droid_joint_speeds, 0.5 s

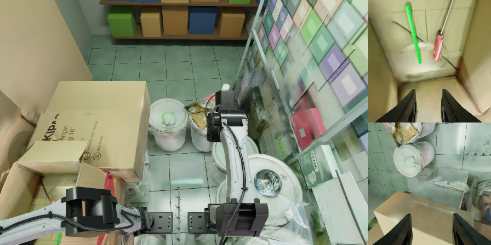R joints 0 77 81 -70 -5 89, 301 -121 367, 40 9 -91, -91 -1 -41, 43. L joints 106 99 95 -81 22 -72, -34 468 328, 33 18 -93, 0 98 19, 28. Camera -94 1 1041, 54 -2 -84, -1 -100 2

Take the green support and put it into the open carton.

[0.00, 0.00, 0.00, 0.00, 0.00, 0.00, 0.55, 0.01, 0.00, 0.00, -0.02, 0.00, 0.01, 0.70]
